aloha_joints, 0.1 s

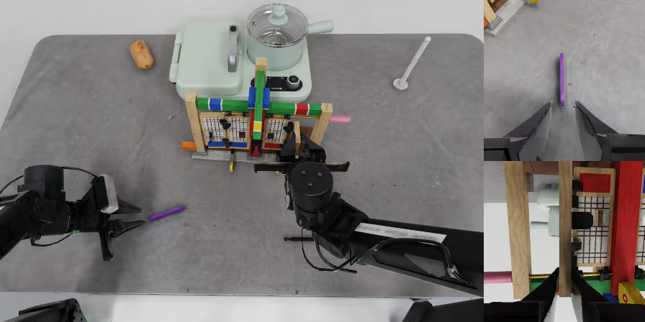R joints 45 86 34 40 42 -170, 361 -105 159, 98 1 -21, -1 100 1, 10. L joints 12 73 31 -35 46 76, 226 225 48, 26 -66 -70, -93 -36 -1, 23. Camera -2 -1 702, 49 1 -87, 1 -100 0
[0.208, 1.281, 0.534, -0.606, 0.802, 1.333, 0.25, 0.788, 1.503, 0.586, 0.694, 0.736, -2.964, 0.11]

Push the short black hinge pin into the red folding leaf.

[0.208, 1.281, 0.534, -0.606, 0.802, 1.333, 0.26, 0.787, 1.500, 0.569, 0.678, 0.725, -2.952, 0.00]
